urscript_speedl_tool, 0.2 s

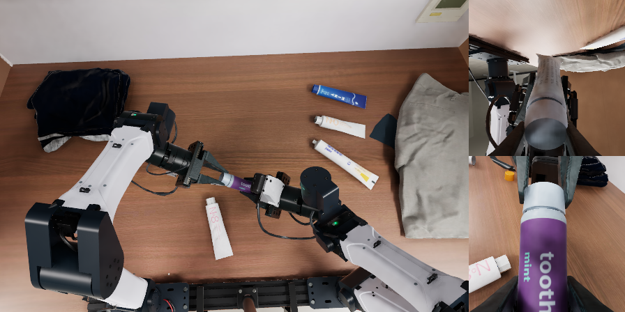R 27 656 175, -86 37 36, 30 -21 93, 30. L -36 621 189, 85 49 -21, 28 -8 96, 27. Camera 796, -1 93 36, 100 1 0

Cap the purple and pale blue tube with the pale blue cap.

speedl(in_tool([-0.006, 0.005, -0.001, -0.06, -0.02, -0.02]), a=5) # right
rq_move(224) # right
speedl(in_tool([-0.001, -0.005, 0.008, -0.13, -0.02, 0.75]), a=5) # left
rq_move(209) # left
